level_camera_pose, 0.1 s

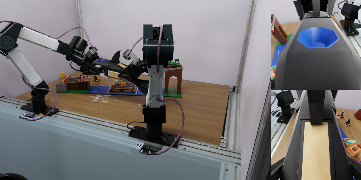R -59 323 1047, -84 39 38, 36 -13 92, 63. L -177 324 1096, 87 37 -32, -39 14 -91, 63. Camera 503, 0 37 93, 100 0 0
R485581512416539538536487592063 L456581524587537468461514409063

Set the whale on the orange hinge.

R485581512416539538536487592051 L456581524587538468461515409078
